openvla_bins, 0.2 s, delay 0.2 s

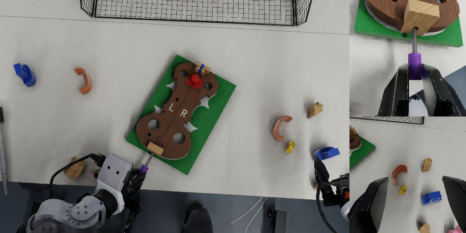R 284 75 653, -12 -72 69, 99 -13 3, 60. L -73 119 766, 50 -35 79, 85 40 -35, 13. Camera 823, 0 -23 -97

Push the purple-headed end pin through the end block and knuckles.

128 128 128 128 128 128 188 128 128 128 128 128 128 0
